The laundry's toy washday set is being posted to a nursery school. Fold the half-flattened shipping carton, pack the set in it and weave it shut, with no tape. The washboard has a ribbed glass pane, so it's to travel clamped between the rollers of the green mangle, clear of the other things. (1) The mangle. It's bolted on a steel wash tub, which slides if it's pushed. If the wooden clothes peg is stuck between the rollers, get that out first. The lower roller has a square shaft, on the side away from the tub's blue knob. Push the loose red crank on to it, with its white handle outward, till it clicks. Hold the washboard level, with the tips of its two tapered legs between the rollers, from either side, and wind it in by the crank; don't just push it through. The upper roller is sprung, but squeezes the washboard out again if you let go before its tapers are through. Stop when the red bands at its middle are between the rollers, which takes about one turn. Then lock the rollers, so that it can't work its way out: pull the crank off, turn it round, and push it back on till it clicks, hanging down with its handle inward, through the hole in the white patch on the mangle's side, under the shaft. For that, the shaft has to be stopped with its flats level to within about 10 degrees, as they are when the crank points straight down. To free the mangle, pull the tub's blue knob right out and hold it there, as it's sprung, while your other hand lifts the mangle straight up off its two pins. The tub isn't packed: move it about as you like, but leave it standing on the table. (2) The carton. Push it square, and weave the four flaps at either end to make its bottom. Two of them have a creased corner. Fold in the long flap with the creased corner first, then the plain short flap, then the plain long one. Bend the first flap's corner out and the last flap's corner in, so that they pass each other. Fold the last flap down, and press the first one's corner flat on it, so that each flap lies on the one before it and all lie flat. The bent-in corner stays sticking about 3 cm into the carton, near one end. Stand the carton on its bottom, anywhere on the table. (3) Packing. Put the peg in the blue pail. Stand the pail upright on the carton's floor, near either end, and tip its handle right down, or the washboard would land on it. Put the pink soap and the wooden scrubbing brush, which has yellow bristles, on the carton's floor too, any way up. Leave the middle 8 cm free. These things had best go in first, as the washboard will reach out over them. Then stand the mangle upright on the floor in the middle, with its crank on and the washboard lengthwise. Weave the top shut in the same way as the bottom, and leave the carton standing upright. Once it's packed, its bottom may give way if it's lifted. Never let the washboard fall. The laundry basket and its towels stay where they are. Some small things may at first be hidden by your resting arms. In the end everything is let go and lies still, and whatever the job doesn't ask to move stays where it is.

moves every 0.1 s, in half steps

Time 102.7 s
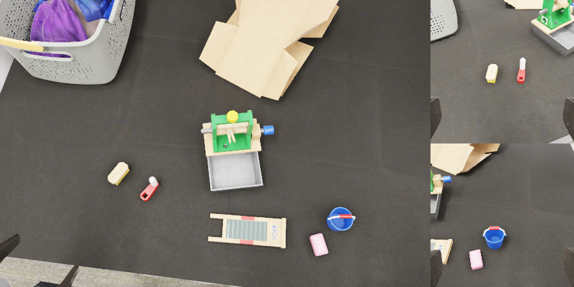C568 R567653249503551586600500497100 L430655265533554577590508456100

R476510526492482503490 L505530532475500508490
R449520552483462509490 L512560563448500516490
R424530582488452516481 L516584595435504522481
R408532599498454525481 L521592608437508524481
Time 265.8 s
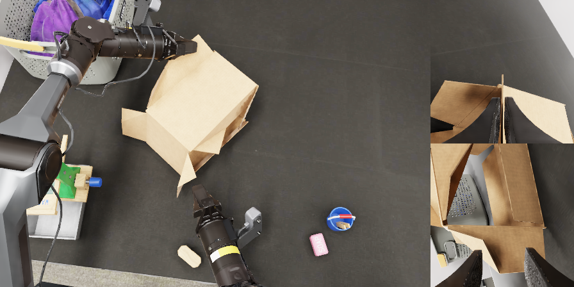C568 R488691298465534587513594469034 L486672374582550529557440443003

R504498473546450404500 L493494495504506501498
R500498474548448402500 L493494495504506501498
R500498474547448400500 L493492495504506501498
R500500474547446400500 L493492495504506501498
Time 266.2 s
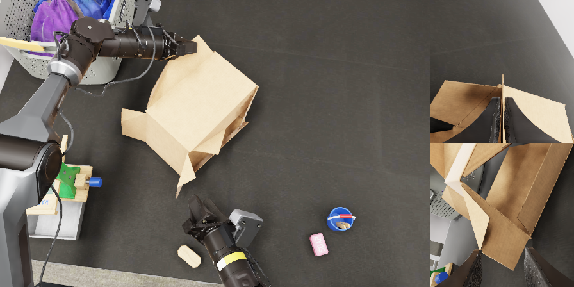C568 R488691294457533584566575504034 L486672374582550529557440443003

R500502474547446400500 L493492497504504501498
R500506472547446400500 L493492497504504501498
R502508473545448398500 L493492497504504501498
R504510473545448398500 L493492497504504501498
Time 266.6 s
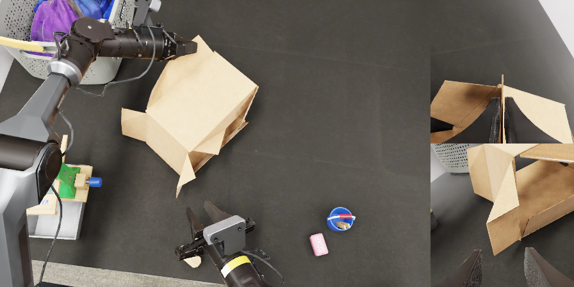C568 R487690290451536579587525543034 L486672373582550529557440443003

R505510481530464431500 L493492497504504501498
R506510489514480461500 L495494497504504501498
R507508495502494486500 L495494497504504501498
R508506497499498494500 L498494498
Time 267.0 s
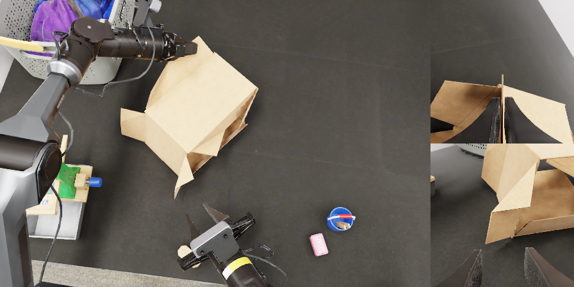C568 R487690289449539577584501555034 L486672373582550528556441442003

R506506497 L498494500
R506506497 L498494500
R508506497 L498494500
R506506497 L498494500
R506506497 L496494501
R506506497 L498494500
R506504497 L498494500
R506506497 L498494500
R506506497 L496494501
R506504497 L498494500
R506504497 L498494502
R506504497 L496494503
R506504497 L496494503
R506504497 L498494502
R504504497 L496494503
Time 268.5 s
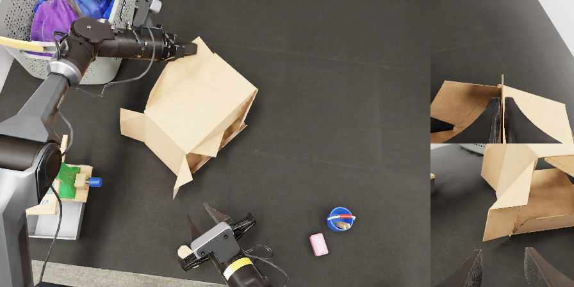C568 R488691288450540577584500555034 L486672372582550527556441442003

R502504500 L496494503
L498494502
L496494503
L498494502
L496494503
L498494502
R498486500482500515500 L498494502
R492472503464500530500 L496494503
R485464506442504541500 L496494503
